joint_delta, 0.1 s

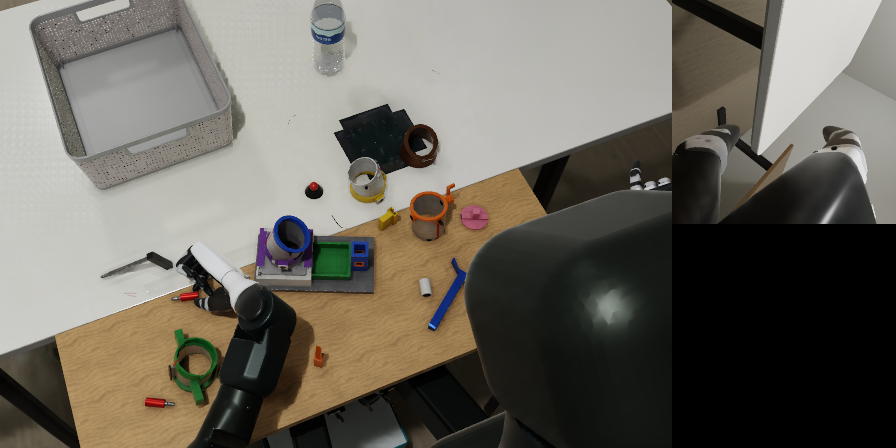R joints 8 -32 -17 -16 -100 4 12, 380 -517 117, 78 -42 -46, 57 19 80, 62, tips -19 32 218, -12 107 212, -21 60 145, -42 70 137, -64 81 133. L joints -37 16 -35 11 112 -5 -63, 512 226 5, 13 51 -85, 98 -19 3, 12, tips 25 101 183, 18 135 181, 26 99 132, 45 106 120, 66 117 112. Camera -4 184 1107, 44 -18 -88, -38 -93 0

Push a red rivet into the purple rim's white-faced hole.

R500500500500500500500507t500500500i500500500 L491513509451479469459488
